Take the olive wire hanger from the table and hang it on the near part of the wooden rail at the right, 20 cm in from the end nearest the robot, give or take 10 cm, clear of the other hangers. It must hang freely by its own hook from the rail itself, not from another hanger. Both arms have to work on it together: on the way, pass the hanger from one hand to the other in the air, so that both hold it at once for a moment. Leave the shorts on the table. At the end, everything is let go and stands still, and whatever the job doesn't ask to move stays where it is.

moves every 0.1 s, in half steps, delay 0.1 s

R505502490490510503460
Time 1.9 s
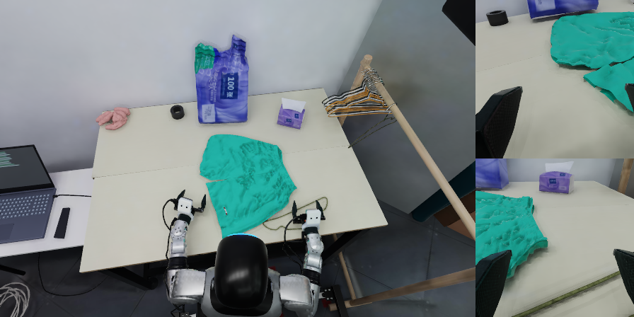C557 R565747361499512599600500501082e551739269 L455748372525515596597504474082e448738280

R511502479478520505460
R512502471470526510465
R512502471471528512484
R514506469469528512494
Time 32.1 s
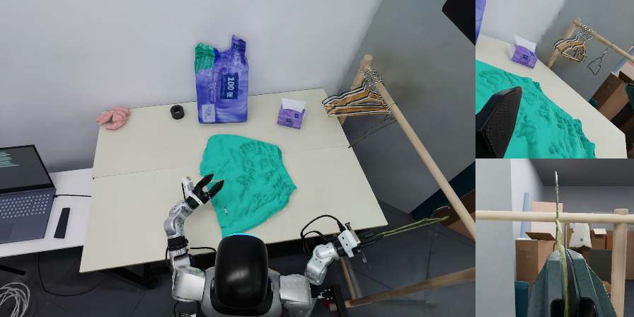C557 R606697311589460522522497403005e547740267 L481716372572482568547441435082e451735298

R498498498
R496496498
R496496498
R496496498
R498496498
R498496498
R498496498
R498496498
R498496498
R498496498
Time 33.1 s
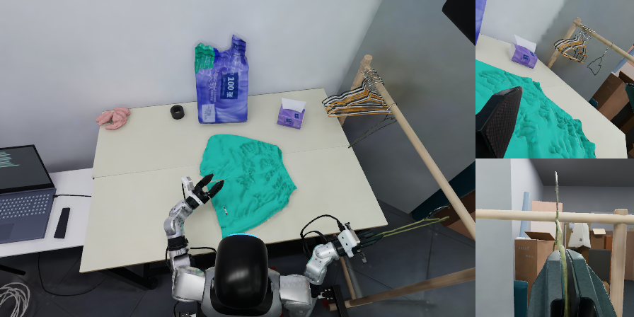C557 R606697311589460521521496402005e547740267 L481716372572482568547441435082e451735298

hold
hold
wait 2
R526508509502502498496
R555514517502504498496
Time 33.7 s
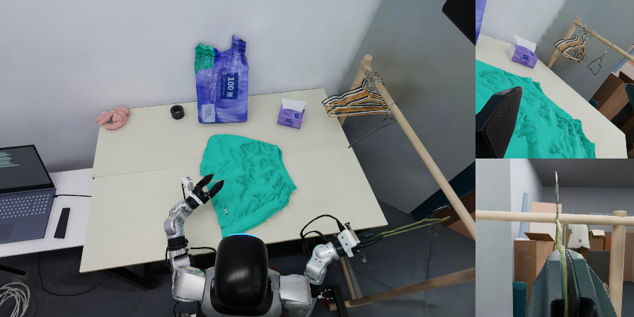C557 R606696311589459521521496402005e547740268 L481716372572482568547441435082e451735298

R565518517502506498496
R571524516502506500496
R575526518502506498496
R569522516
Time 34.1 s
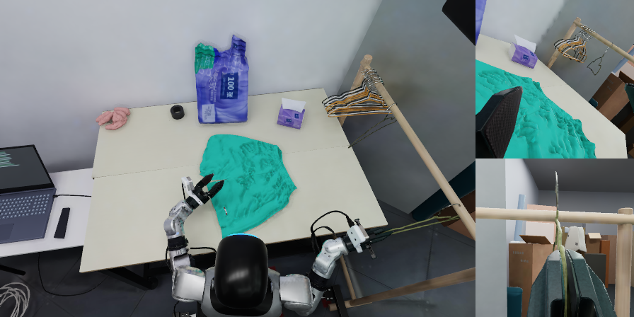C557 R618698315588456517517496402005e552738272 L481716372572482568547441435082e451735298

R561530509502504498496
R552534505
R546532504504502498496
R532522500
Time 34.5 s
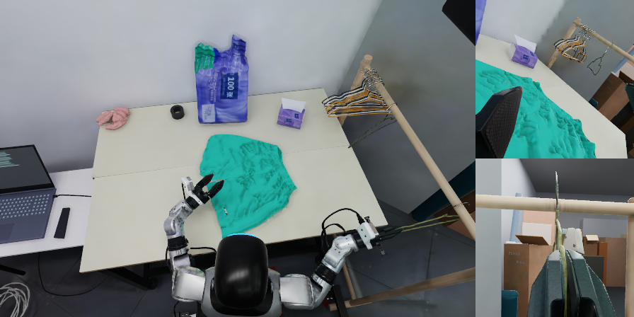C557 R627703318588454516515495401005e556737276 L481716372572482568547441435082e451735298

R522522499
R516522497504500498496
R514520497
R512516497
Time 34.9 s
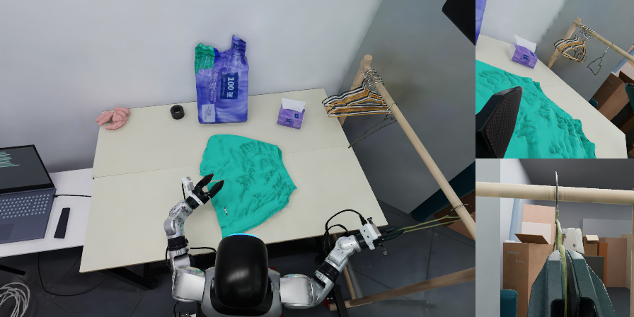C557 R630708318587454516516496401005e558736277 L481716372572482568547441435082e451735298

R508512498
R506512496
R506512496
R504510498
